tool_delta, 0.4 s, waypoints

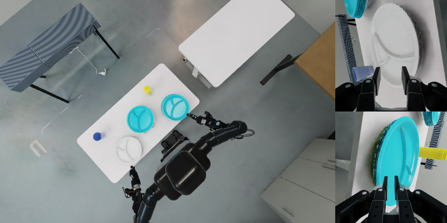R 193 1360 88, -73 57 39, -50 -82 26, 14. L -317 1329 -390, -35 57 74, 24 82 -52, 35. Camera 1461, 0 100 9, 100 0 0

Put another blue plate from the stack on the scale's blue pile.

R489490490501499500499 L500500499500500500501
